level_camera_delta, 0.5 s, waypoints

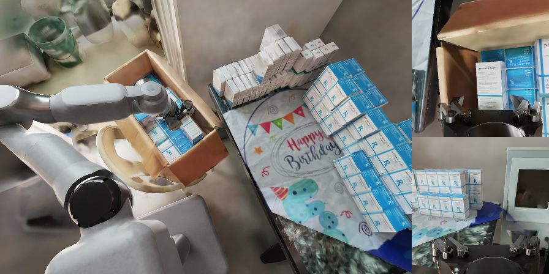R 368 669 -317, 77 29 57, 60 -2 -80, 88. L -84 807 376, 26 95 18, -79 31 -53, 84. Camera 843, 0 93 36, 100 0 0

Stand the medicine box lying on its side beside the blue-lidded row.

L499506500500500500499
